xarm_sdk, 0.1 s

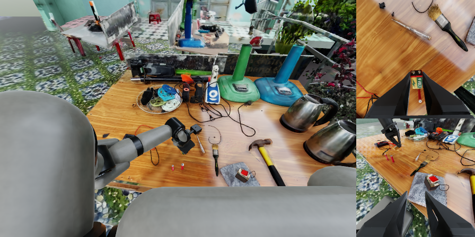R 243 -253 122, 77 48 -41, 53 -85 -1, 37. L 469 10 99, 21 -26 -94, -78 -63 0, 24. Base. Camera 64 58 739, 70 -1 -72, -1 -100 0
right.set_servo_cartesian([242.8, -252.8, 122.0, -179.1, -65.7, 30.8])
right.set_gripper_position(352)
left.set_servo_cartesian([469.2, 10.4, 99.1, -179.8, -19.5, -51.0])
left.set_gripper_position(227)
base.move(0.0, 0.0, 0.0)

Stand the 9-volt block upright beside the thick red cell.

right.set_servo_cartesian([242.9, -252.6, 122.2, -178.9, -65.9, 30.8])
right.set_gripper_position(366)
left.set_servo_cartesian([458.6, 14.0, 131.7, -178.7, -36.3, -54.4])
left.set_gripper_position(0)
